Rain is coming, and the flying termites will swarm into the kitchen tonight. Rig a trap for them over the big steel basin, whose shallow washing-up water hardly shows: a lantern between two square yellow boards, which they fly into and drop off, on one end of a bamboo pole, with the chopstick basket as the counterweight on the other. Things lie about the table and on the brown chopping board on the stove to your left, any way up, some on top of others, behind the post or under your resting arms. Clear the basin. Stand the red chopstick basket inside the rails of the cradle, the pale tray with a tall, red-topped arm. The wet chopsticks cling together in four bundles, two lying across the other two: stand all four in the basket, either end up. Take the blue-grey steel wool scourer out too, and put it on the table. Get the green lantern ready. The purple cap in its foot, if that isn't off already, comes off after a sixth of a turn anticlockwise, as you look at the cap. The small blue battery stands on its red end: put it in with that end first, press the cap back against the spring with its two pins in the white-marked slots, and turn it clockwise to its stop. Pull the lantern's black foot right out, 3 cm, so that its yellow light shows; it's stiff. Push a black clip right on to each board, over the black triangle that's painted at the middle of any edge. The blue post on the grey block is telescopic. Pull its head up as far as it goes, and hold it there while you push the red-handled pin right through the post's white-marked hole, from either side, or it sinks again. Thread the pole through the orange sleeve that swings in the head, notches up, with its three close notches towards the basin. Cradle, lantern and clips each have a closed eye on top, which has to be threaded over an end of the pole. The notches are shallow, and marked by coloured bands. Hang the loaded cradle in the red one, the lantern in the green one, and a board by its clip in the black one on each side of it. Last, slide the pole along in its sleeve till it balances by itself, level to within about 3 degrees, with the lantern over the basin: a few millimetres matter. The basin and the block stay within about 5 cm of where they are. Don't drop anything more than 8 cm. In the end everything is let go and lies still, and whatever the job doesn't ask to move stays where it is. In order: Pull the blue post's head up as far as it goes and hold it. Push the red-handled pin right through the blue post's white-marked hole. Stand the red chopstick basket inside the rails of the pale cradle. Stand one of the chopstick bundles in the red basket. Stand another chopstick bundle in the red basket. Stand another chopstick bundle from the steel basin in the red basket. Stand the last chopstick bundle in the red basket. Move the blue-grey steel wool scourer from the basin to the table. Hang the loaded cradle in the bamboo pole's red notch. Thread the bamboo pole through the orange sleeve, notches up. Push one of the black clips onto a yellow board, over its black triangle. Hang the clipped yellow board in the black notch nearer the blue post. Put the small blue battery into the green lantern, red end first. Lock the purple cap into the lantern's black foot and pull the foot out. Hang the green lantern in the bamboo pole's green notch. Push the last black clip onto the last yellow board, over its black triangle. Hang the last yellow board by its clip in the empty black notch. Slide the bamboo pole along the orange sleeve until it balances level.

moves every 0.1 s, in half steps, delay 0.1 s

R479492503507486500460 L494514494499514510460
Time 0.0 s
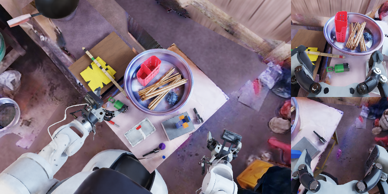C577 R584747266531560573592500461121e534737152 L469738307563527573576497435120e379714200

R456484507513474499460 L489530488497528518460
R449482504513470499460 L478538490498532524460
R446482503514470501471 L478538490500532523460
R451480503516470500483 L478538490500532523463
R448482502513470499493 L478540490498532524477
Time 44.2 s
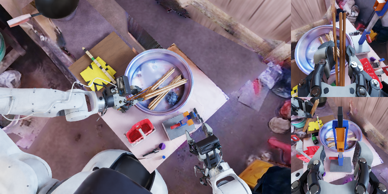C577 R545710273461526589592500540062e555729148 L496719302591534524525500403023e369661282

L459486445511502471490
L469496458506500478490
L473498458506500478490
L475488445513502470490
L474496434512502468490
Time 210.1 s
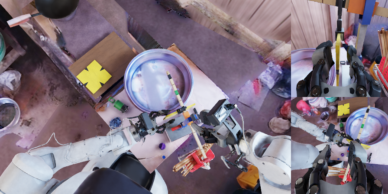C577 R540679274431556546567527569039e595668172 L530737287589482542542500409029e398731239

hold
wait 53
L472506488
L447512475
L451514479
L447500496487498498537
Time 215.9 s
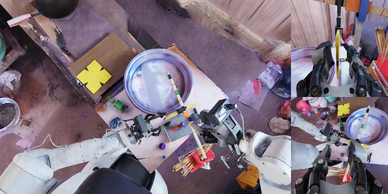C577 R540679274431556546567527569039e595668172 L525738284589482541542500409029e393730237

L435486507477498492537
L451490507485498495525
L462482515480498493506e473486476
L458472527468500488500e472484475
L448466534465498488500
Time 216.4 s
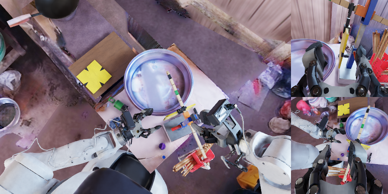C577 R540679274431556546567527569039e595668172 L512734286588485545541477412065e383725233

L448468534465498488500
L452468532465498488500
L450470533466498489500
L449472532466498492500
L447474533466496492500
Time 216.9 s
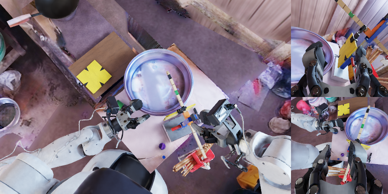C577 R540679274431556546567527569039e595668172 L500727295586492551539445426065e375720229

L448476534464496493500e472476479
L448480534465498495500e473476481
L448480534466496497500
L448484534464496498500
L450488538465496499500
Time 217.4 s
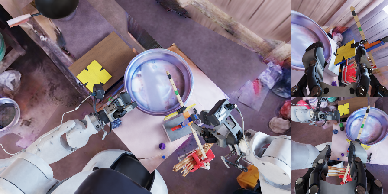C577 R540679274431556546567527569039e595668172 L488723303584506553537421451065e369714226

L450490542466494501500
L455496551464490502500
L461502557465488504500
R484514479492502491500 L471506563471488505500
R464526458485504481500 L480510565476486507500
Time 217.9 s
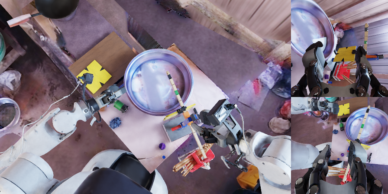C577 R539680273432558546569527567039e595668172 L478724315580526555541411482065e368713229

R462524457485500481500 L487508554482488505500
R465526460485500481500 L492512555482488505500
R463536459481504479500 L493522564480486509500
R465530463485502481500 L497518555483488507500
R467536466485500481500 L499518551483488507500
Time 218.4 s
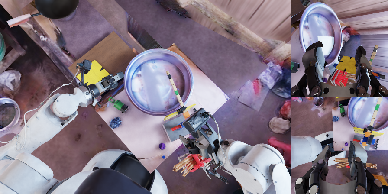C577 R530688263445575537575525561039e595665172 L475729329571541558548412503065e374718240

R467546466483502478500e497474518 L497526555478484510500
R467542471485500481500e497472518 L497520548482486508500
R472546475486502483500 L499518542483488507500
R474558478484504479500 L496526541480486509500e526500550
R473556476483500482500 L497522539482488508500e523498549
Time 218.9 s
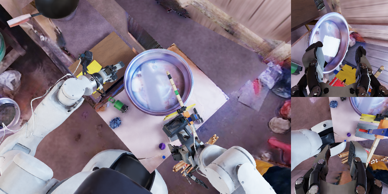C577 R524698257458586528581521555039e594661177 L474736339560555558553418523065e380720250

R475556480483500482500 L494522533483488510500
R478564485484502479500 L493526532480486509500
R477566483483500482500e483474551 L490526531481488511500
R479568484483502482500e480474550 L485530527483490514500
R486570487484504479500 L488532519483490514500
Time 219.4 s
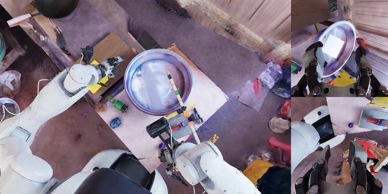C577 R517715252475596514585515550039e590658191 L472743348548571552555430546065e380712266

R486572487482502480500 L487532514480490514500
R489574488483502482500 L486534503481490515500e499448551
R494576490483502482500 L485536495482492517500
R496576489484502484500e467492556 L489538488481494515500
R499576491484504484500e465492552 L488540475481494515500
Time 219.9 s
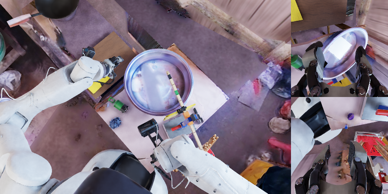C577 R515734250490600500588509547039e584657205 L470753347535584541557446562065e380701278

R508574493486504483500 L485542462482494517500
R506574494487502485500 L488544451482496517500
R507572492486502487500 L490540446482496517500
R509570492489502488500 L491538440479496516500e513490515
R512568493490502490500e474516531 L498538436478498515500e515494514
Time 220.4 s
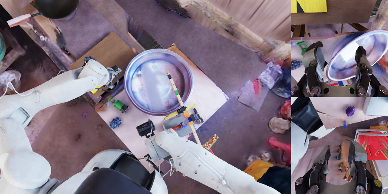C577 R517751248503599489590502544039e577660215 L467763334520594526560467573065e383699282

R512562489492502493500e481514523 L498534436481496515500
R515558489494502494500 L499532434481496515500
R515554489 L503528436482496513500
R509536492 L502518460488498507500e512484516
R509526492 L502512467490498506500e509478520
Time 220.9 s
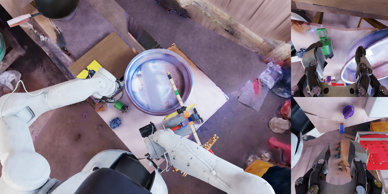C577 R520764246507599485590500543039e574664219 L467771319509599511560486579065e387699284

R509524495 L495510471492498509500
R509524492499500498500 L499512470491498508500
R506520494 L501510474491498505500
R505516497 L500508479495498503500e506480515
R505514497 L501506481495500503500e505476518
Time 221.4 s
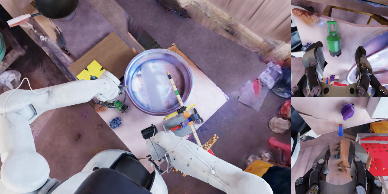C577 R521769245508599485590500543039e574667219 L467773312504600504559495581065e389697287

R503512498 L495504487
R503512498 L497504490498498504500
R504510500 L498506488496498505500
R505510497 L501506486
R503508498 L501504490
